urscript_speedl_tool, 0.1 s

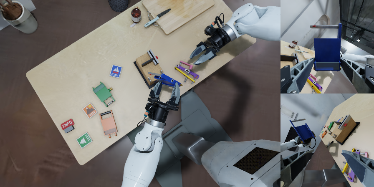R 249 731 279, -75 42 -51, 2 79 62, 78. L 117 670 156, 32 -16 93, 67 -66 -34, 66. Camera 903, 0 99 17, 100 0 0

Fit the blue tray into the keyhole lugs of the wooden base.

speedl(in_tool([0.000, 0.000, 0.000, 0.00, 0.00, 0.00]), a=5) # right
rq_move(0) # right
speedl(in_tool([0.036, -0.048, 0.044, 0.60, 0.14, 0.47]), a=5) # left
rq_move(171) # left
